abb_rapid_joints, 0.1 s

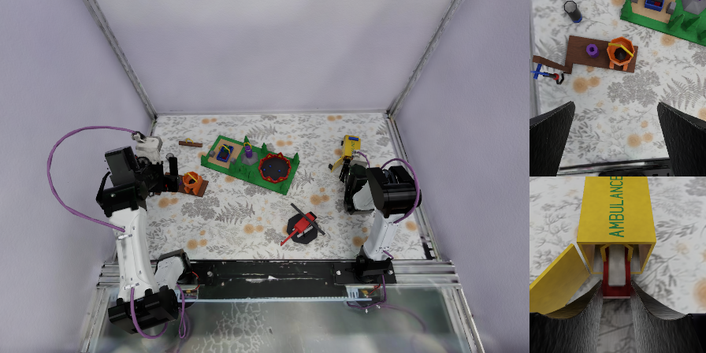R joints 4 112 27 69 16 4, 419 -323 37, 94 -21 -27, -21 -98 0, 30. L joints 17 54 65 -54 17 14, 244 340 263, 76 -6 -64, -8 -100 0, 88. Camera -170 14 965, 51 2 -86, 0 -100 -2
T_ROB_R: MoveAbsJ [3.6,112.4,26.6,68.9,15.7,4.5], vmax, fine, tool0;
T_ROB_R: g_MoveTo 29.7;
T_ROB_L: MoveAbsJ [17.3,54.4,65.0,-54.1,17.2,14.4], vmax, fine, tool0;
T_ROB_L: g_MoveTo 88.2;

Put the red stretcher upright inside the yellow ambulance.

T_ROB_R: MoveAbsJ [3.0,114.5,28.7,69.5,15.1,4.3], vmax, fine, tool0;
T_ROB_R: g_MoveTo 0.4;
T_ROB_L: g_MoveTo 89.2;
